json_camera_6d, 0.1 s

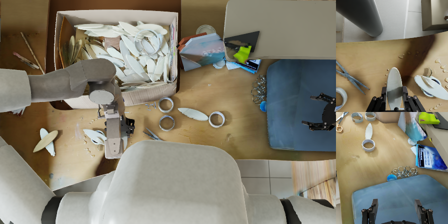R 416 -4 899, -61 -18 77, 34 -94 5, 69. L -142 71 967, 2 54 84, -99 10 -3, 28. Camera 1021, 0 -25 -97
{"right": {"position": [0.416, -0.004, 0.899], "rotation": [-0.719, -0.292, -0.631, 0.337, -0.940, 0.051], "gripper": 0.069}, "left": {"position": [-0.142, 0.071, 0.967], "rotation": [0.099, 0.834, -0.543, -0.995, 0.096, -0.034], "gripper": 0.028}}

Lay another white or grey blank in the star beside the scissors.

{"right": {"position": [0.416, -0.004, 0.899], "rotation": [-0.719, -0.291, -0.631, 0.336, -0.941, 0.051], "gripper": 0.070}, "left": {"position": [-0.128, 0.070, 0.967], "rotation": [0.226, 0.809, -0.542, -0.973, 0.216, -0.083], "gripper": 0.000}}
